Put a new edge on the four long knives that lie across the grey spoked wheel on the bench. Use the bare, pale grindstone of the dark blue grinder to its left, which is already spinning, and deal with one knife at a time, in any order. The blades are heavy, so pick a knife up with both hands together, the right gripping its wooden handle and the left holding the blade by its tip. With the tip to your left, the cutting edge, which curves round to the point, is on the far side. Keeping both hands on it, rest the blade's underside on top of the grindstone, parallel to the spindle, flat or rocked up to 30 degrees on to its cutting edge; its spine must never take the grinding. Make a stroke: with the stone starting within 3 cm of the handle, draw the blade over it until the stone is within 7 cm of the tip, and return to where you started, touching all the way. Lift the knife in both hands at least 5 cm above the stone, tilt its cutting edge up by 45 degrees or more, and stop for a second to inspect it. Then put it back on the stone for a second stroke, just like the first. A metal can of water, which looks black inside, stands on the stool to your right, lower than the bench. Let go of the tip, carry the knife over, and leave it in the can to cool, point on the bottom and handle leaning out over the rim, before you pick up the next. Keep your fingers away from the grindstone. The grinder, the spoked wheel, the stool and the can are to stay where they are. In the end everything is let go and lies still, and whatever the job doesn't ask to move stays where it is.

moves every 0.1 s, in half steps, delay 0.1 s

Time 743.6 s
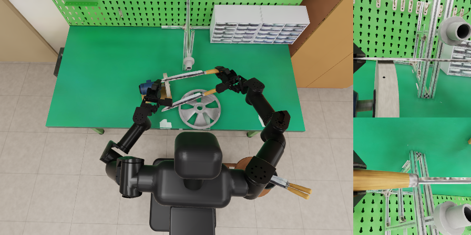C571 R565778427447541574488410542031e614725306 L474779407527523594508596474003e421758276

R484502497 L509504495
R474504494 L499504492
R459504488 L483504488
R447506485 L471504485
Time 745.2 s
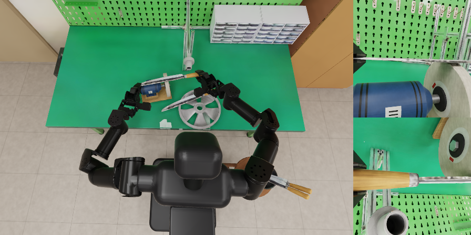C571 R530780421446540574491410542031e606731308 L438778400526525593505596473003e402746264

R428508477498496502490 L454502482
R432508478498496502490e474520502 L457502484
R440508478e474520500 L463502486500500504498
R444508479498496502490 L467500487
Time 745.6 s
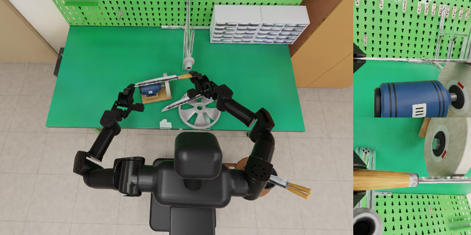C571 R521780419446540575492410542031e602733309 L430777398526524593505596473003e398741262

R442508478496496504490 L465502487
R459508482 L483504490
R465508485 L489504491
R467508485 L491504491
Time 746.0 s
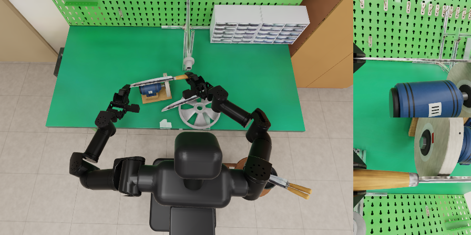C571 R515780418446539574493410543031e599734309 L424777396525524594504596474002e396738261

R465508483 L489504491
R469508483 L493504491
R471508485 L495504491
R473508485 L495504493
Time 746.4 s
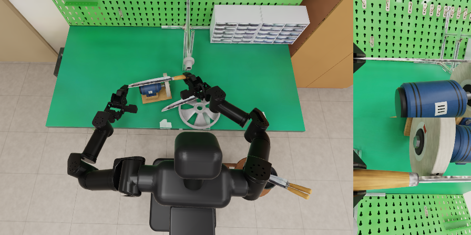C571 R512780417446539574493410543031e597735310 L420777396525524594504596474002e395737260

R473508485 L495504493498504502498
R475508486 L497504494
R481508486 L501504494
R485508489 L506504497
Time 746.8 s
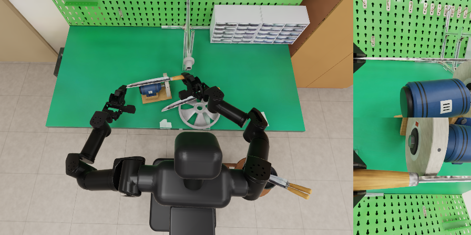C571 R510780416445539574493410543031e596735310 L418777395526525593503596473002e394736260

R487508489 L508504497
R489508489 L508504497
R489510489 L510504497
R491508491 L510502497
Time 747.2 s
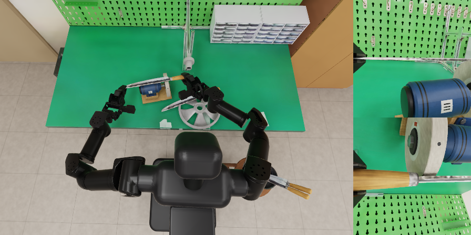C571 R509780416445539574493410543031e596735310 L418777395526525593503596473002e394735260

R491508491 L508502497
R491508491 L508502497
R491508491 L508502497
R491508491 L508502497
R491508491 L508502497
R491508491 L508502497
R491508491 L508502497
R491508491 L508504497
R491494489504496500490 L509488495504500498498
R491478487508496503490 L509474493508502501498
R494460481522498506490 L511456489524502504498
R494448477533498507490 L511446485535502507498
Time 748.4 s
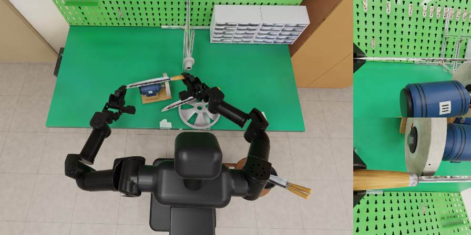C571 R510775416445532577495407535031e598736309 L419772394525518595501598481002e394736258

R497452472543496508490 L514452475543502508498
R495450469549496509490 L515452473549502509498
R497456466551498509490 L515458471551502509498
R496456461551498511490 L513456471553502509498
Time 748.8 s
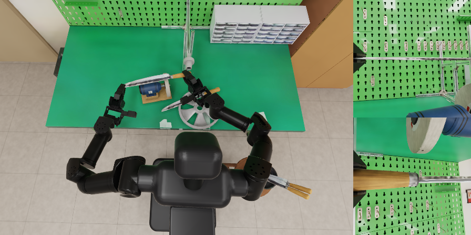C571 R511762412444499583501400500031e601739305 L420761389526485596494598517002e396739254

R498458460551498511490 L513458469551502509498
R498456462551498509490 L513456471553502509498
R496454461551498509490 L513454471553500509498
R498454462551498509490 L513454471553500509498
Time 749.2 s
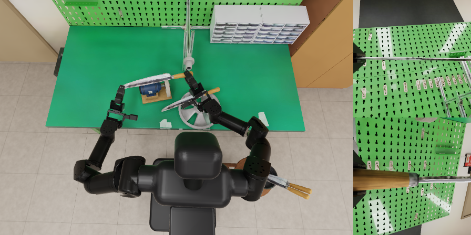C571 R513751405446463575508408461030e599744302 L422751382529452583487584553002e401746255

R498456460547498508490 L513452471549502509498
R498456460541498508490 L513450473543502508498
R495464467532498505490 L512458479533500507498
R492476477522498502490 L509472485524500504498
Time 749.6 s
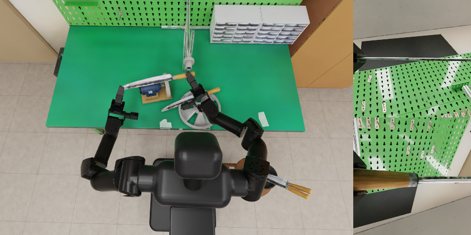C571 R515741398449439561513425436030e595746302 L424742376533431565483563576002e405750258

R489490485512498501490 L507486493512500503498
R489500491e492508495 L506494499
R489502493 L506496499
R489502493 L508498499
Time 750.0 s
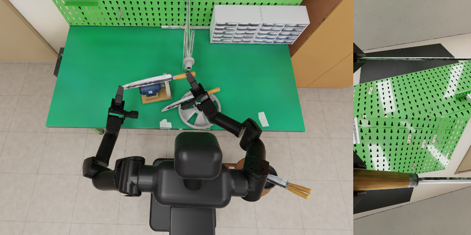C571 R515740397449436558514428432030e594747302 L424741375533429562482559578002e406751259

R489502493 L506498499
R489502493 L506498499
R489502493 L506498499
R489502493 L506498499
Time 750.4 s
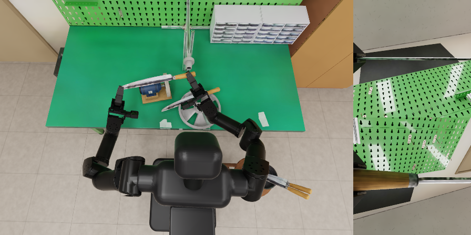C571 R515740397450436558514428432030e594747302 L424741375533429562482559578002e406751259

R489502493 L506498499
R489502493 L506498499
R489502493 L506498499
R489500493 L506498499
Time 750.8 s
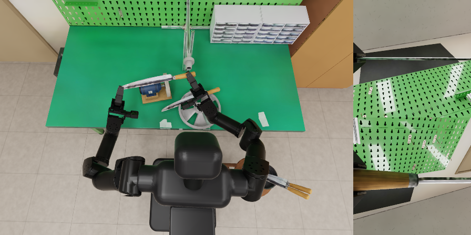C571 R515740397450436558514428432030e594747302 L424741375533429562482559578002e406751259

R489500493 L506498499
R489502493 L506498499
R489502493 L506498499
R489500493 L506498499
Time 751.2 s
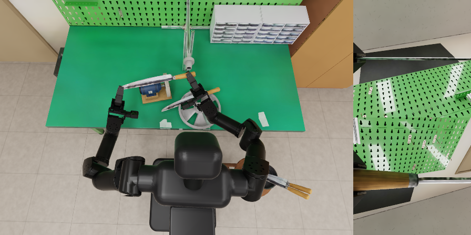C571 R515740397450436558514428432030e594747302 L424741375533429562482559578002e406751259

R489500493 L506498499
R489502493 L506498499
R486510499492496497490 L504506502494502499498
R484520502484496497490 L501514508486502497498
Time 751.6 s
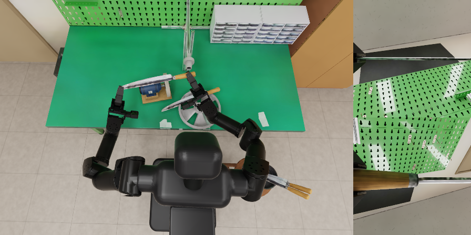C571 R515740398449437559513427433030e595747301 L424742376533430563482561577002e406750259

R481534508471496493490 L501526514472502495498
R479546512461496492490 L498536518463502492498
R479550512453496490490 L498540518455502492498
R479548514449496489490 L498538518449502491498
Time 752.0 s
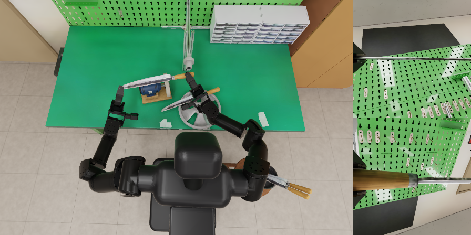C571 R513750402447459574509410457030e598745301 L422750380528447580486580558002e402747255

R481544514449494491490 L500536516449504491498
R481544514449494491490 L500536518449504489498
R483540514449496489490 L500536520449502489498
R482536516451496489490 L500532520451502491498
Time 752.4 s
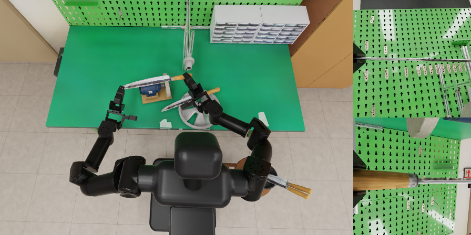C571 R511762407444495583502400496030e602742302 L420759385525481595494598521002e396739252

R482536518451496491490 L502530522451502491498
R484536521451496491490 L502530524451502489498
R484532523457496492490 L501528528457502490498
R483528527462498494490 L501526532465502493498
